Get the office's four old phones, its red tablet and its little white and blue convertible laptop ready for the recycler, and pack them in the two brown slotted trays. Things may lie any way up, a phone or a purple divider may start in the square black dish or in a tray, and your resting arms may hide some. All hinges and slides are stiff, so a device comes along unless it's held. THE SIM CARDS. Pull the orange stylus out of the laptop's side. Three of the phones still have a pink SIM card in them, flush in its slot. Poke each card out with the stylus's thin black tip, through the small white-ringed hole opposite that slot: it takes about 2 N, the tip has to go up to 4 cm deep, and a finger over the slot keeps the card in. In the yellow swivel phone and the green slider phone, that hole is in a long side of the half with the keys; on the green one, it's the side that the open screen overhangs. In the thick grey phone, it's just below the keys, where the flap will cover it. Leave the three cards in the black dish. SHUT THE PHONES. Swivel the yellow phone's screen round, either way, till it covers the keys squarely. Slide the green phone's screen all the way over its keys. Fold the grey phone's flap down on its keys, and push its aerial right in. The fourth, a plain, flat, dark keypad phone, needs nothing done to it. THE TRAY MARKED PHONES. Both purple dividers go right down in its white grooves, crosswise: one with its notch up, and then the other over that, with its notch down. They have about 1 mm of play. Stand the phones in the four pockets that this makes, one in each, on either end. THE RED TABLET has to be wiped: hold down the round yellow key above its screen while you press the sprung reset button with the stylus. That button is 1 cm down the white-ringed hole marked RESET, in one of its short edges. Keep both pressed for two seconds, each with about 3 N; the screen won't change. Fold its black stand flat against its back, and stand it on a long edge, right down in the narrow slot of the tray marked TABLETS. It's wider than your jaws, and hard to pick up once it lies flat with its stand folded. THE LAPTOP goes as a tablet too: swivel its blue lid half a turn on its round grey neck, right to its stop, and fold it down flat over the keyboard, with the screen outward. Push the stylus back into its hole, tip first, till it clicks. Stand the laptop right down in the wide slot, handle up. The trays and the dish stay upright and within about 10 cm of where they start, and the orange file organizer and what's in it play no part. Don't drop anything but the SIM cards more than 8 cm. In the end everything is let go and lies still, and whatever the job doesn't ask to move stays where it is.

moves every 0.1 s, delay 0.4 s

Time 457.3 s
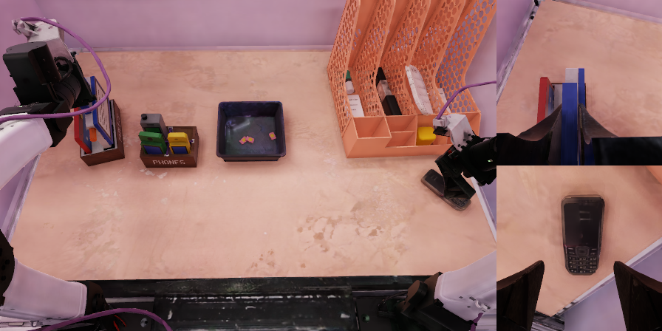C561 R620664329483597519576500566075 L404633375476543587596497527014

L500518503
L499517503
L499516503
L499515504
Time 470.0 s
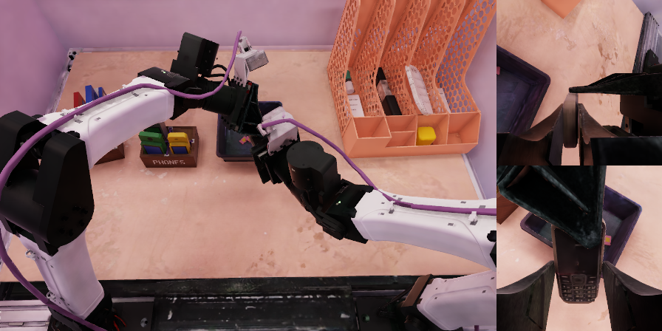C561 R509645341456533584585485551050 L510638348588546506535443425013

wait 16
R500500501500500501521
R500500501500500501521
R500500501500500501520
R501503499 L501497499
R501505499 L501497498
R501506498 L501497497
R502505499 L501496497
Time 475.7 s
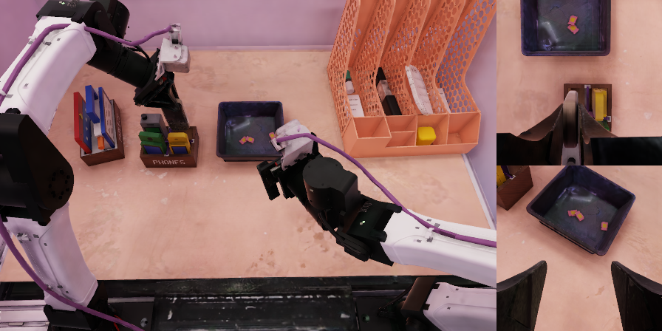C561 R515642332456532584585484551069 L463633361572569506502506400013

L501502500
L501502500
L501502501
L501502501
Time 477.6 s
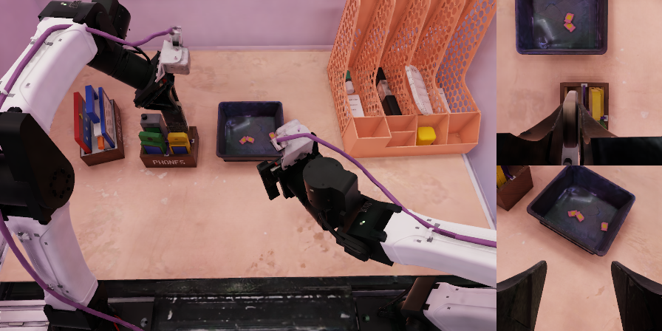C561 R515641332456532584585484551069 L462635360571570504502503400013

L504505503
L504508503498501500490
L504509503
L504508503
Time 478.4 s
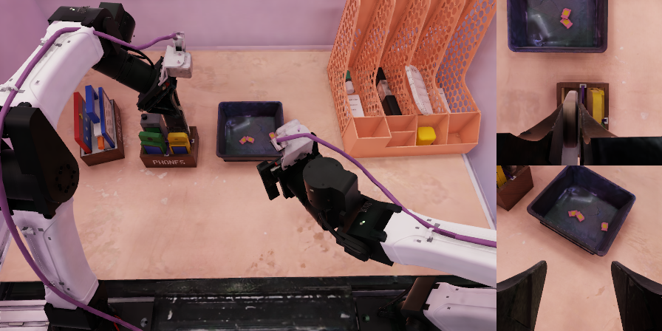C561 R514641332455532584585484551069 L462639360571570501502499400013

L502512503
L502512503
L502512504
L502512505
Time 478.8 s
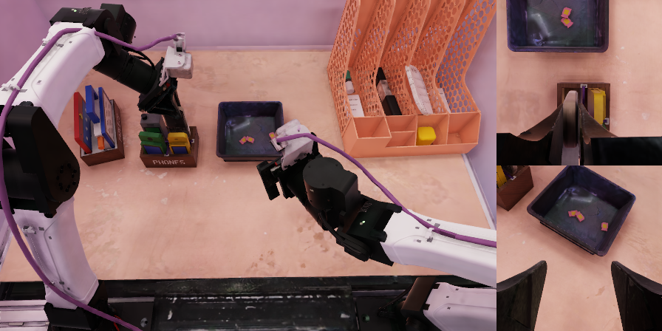C561 R514641332455532584585484551069 L462640361571570501502499400013

L502511505
L502512504
L501513504501501499490
L501511504
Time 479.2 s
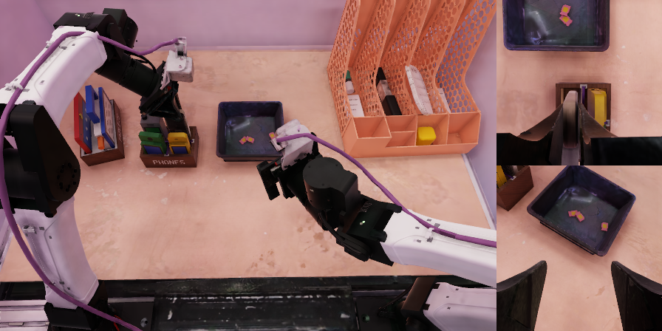C561 R514641332455532584585484551069 L462642361571570501502499400013

L501511505
L501511505
L501511504
L501512504
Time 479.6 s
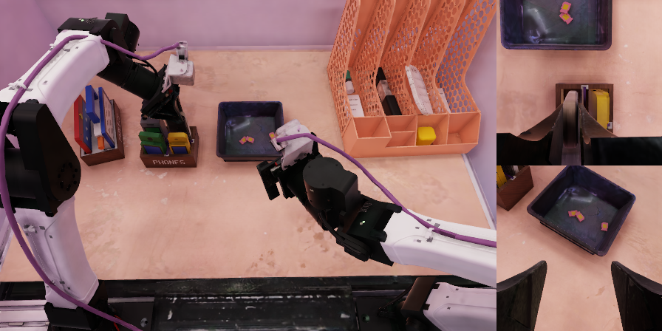C561 R514641332455532584585484551069 L462645361571570500502498400013

L501512505
L501510505
L501508504
L501506504
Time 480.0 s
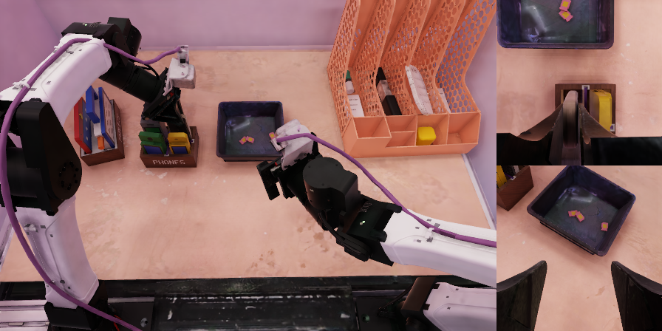C561 R514641332455532584585484551069 L462647361571570500502498400013

L501506504
L501506504
L501505504
L501505504
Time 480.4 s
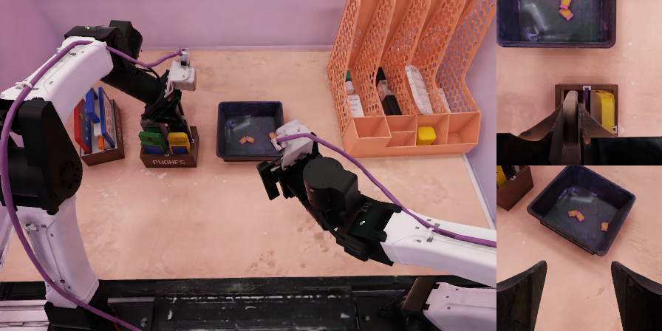C561 R514641332455532584585484551069 L462649361571570500502498400013

L501505504
L501505504
L500500500500500500490
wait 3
R514503494491502502500 L500500500500500500514
R529507489482504503500 L500500500500500500514
R555506481472507501500 L497495493497500500513
R575503476467510498500 L494488484493501501500
R583498473465511497500 L491478484493501501500
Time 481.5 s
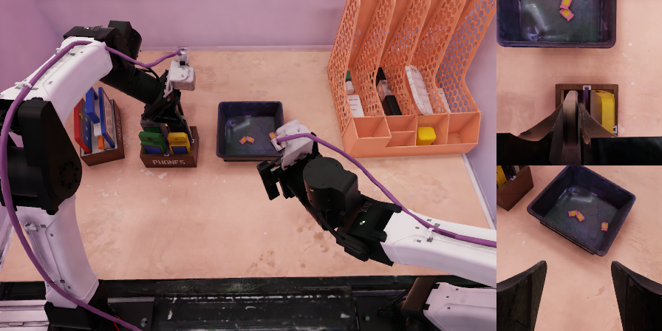C561 R514642332455533583584485551069 L462649361572570500502498400013

R582495470464511498500 L488469487494500500500
R579493471465511499500 L486463498499499500500
R576491472466511501500 L486462503502498500500
R575484480471514503500 L491472501
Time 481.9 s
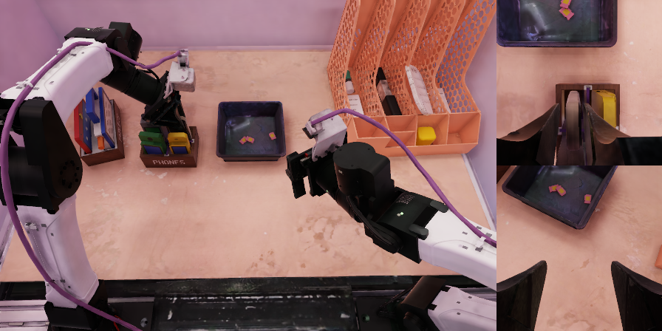C561 R532641330463548580589495545069 L462649361572570499501498400026

R575478487475516504500 L495482496
R563480494481515504500 L498490492496500500500
R551482498486513504500 L499492492496500500500
R524490494490505503500 L499491493497500500500
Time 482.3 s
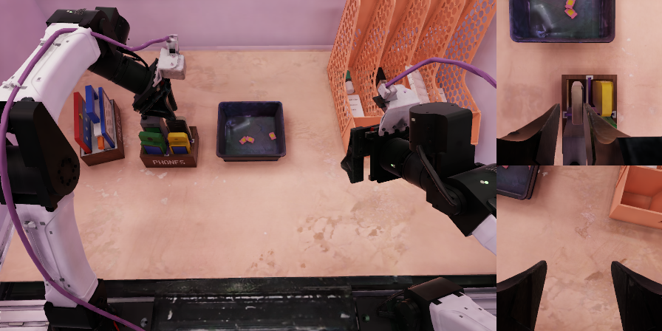C561 R560635329478567571597506524069 L458641363571570502502501400026

R507494492494500502500 L499489493
R496497491496497502500 L499489495
R496497492497497501500 L499492496
R496495494498497501500 L499495497
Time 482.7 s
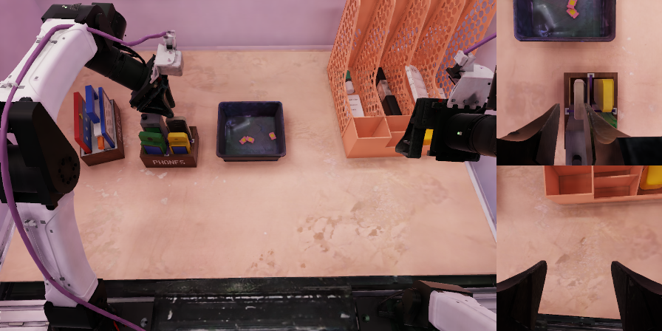C561 R582628331491576564599511501069 L458640363571570502502500400026

R497495495 L499498498
R498495497
R498497498 L500498501
R499498499
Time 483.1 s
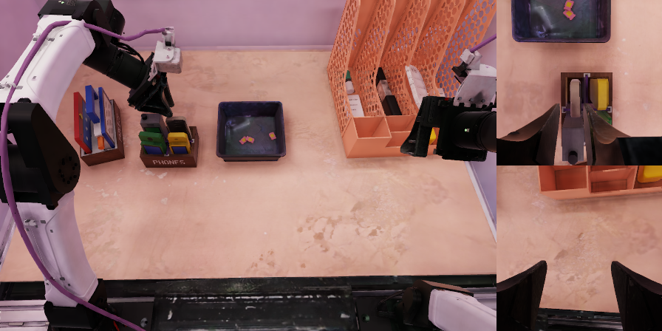C561 R584628330491579560599512499069 L458638362571570500502498400026

L501498501
hold
hold
hold
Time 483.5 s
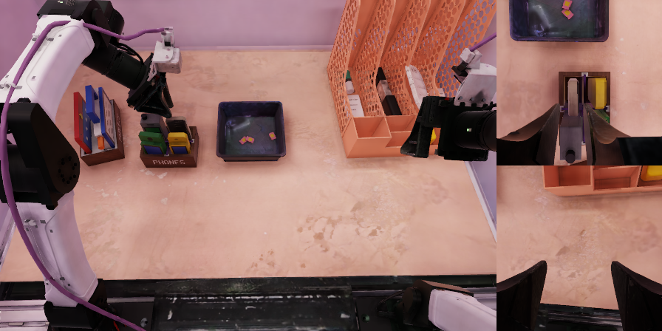C561 R583627329489580559599513501069 L457638361571570500502497400026

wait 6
L491492501501489500524
L482486501501478501524
L470480494498464503517
L460474491497455504500
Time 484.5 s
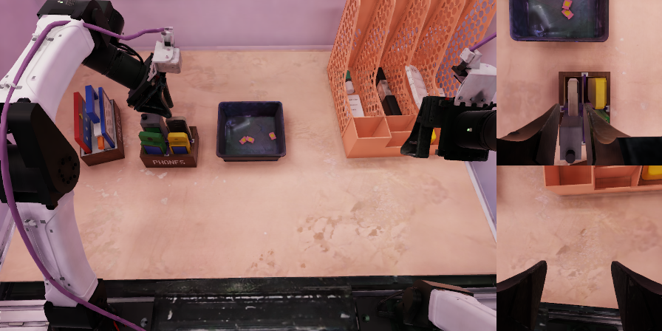C561 R583627329489580559599513502069 L457638361571570500502497400026

L453476483494447504500
L449480476490442502500
L446489469488440502500
L445493466488439502500
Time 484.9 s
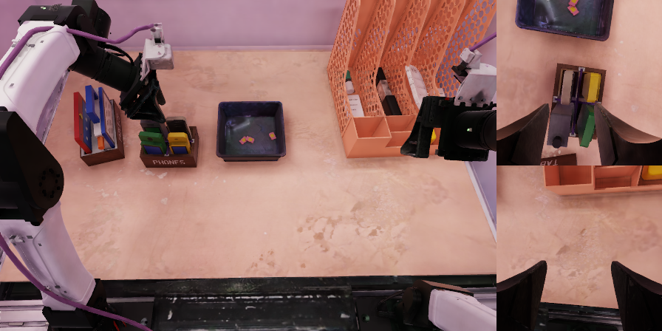C561 R583627329489580559599513502069 L453634358570570512521496402050

L445500466489440502500
L444504466489440502500
L445508469492444502500
L447511471493447503500
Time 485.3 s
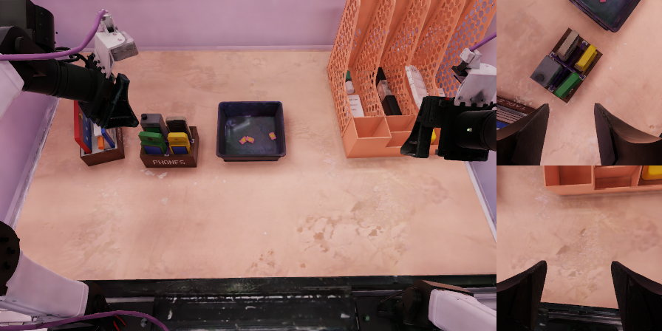C561 R583627329489580559599513502069 L439625347556573540566490425050

L458514477495459502500
L467513483497470502500
L478512494498481502500
L484511500498488502500
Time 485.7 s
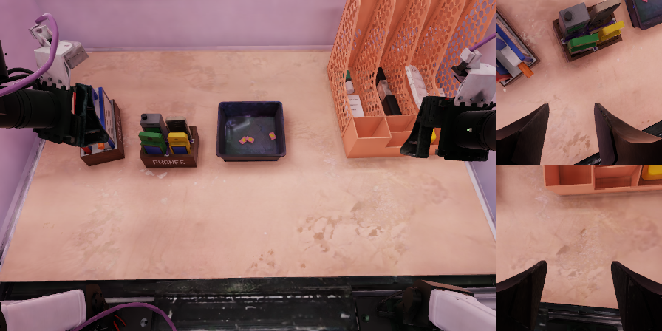C561 R583627329489580559599513502069 L425622334530577557594486470050

L488510505499492503500
L489510505499494503500
L489510505499494503500
L490509505499495503500
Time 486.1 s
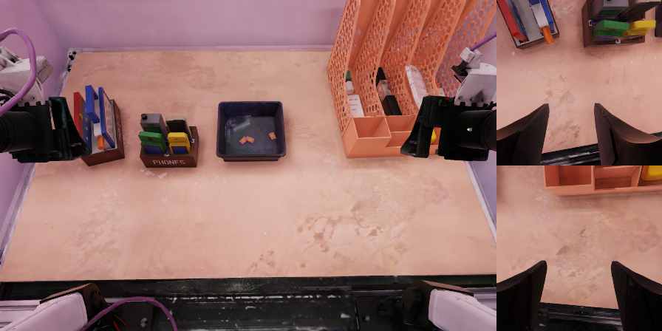C561 R583627329489580559599513502069 L418623327515578561599485495050

L491507505499496503500
L493505504499497502500
L496504503
L498504501
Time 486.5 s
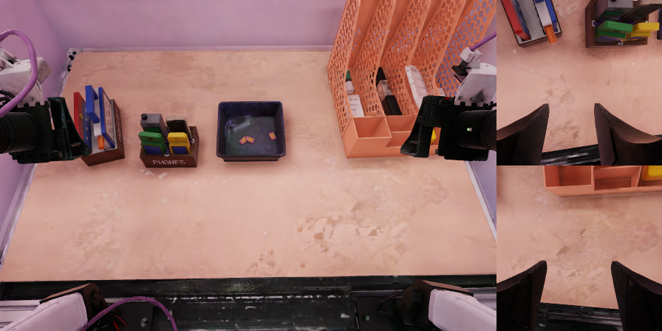C561 R583627329489580559599513502069 L417624327513578561599485498050

L500503500
hold
hold
hold
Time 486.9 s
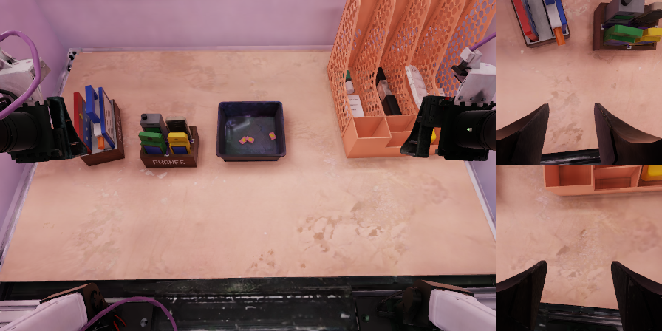C561 R583627329489580559599513502069 L415625328509579561599487502050

hold
hold
hold
hold
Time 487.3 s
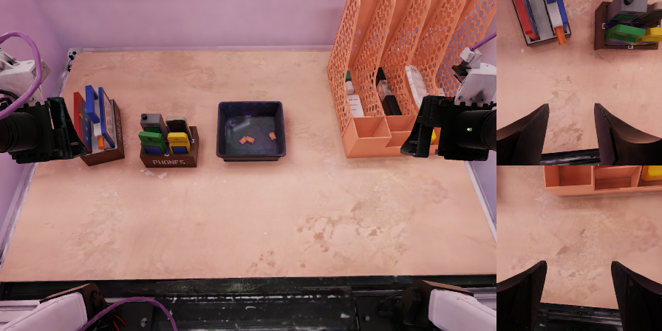C561 R583627329489580559599513502069 L415626328509579561599487502050

hold
hold
hold
hold
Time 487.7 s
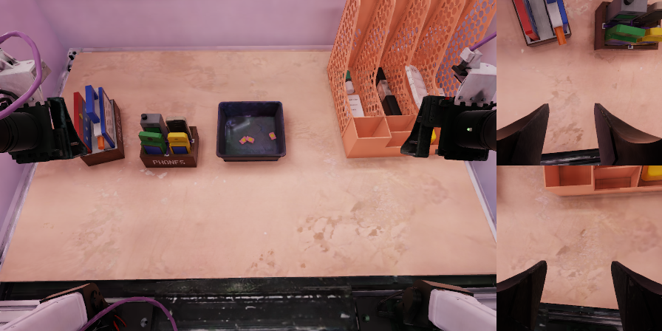C561 R583627329489580559599513502069 L415626328509579561599487502050

hold
hold
hold
hold
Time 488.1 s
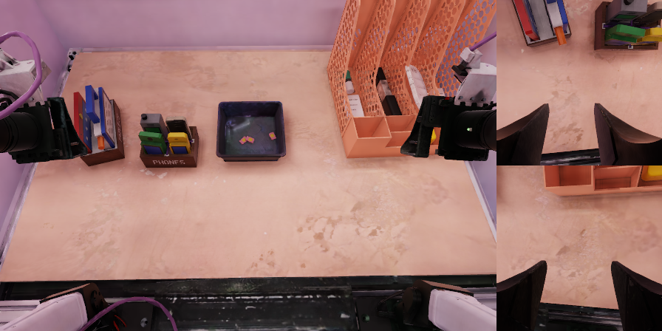C561 R583627329489580559599513502069 L415626328509579561599487502050

done
